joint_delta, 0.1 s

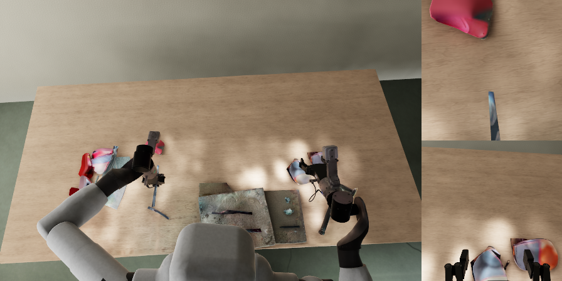R joints -17 39 16 -119 42 48 -1, 465 -349 194, 83 10 -55, 14 -99 2, 71. L joints -59 53 77 -93 -148 49 74, 398 254 67, 0 -1 -100, -1 -100 1, 9. Camera -5 0 1304, 44 3 -90, 4 -100 -1

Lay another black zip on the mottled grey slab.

L469483543463510524489491
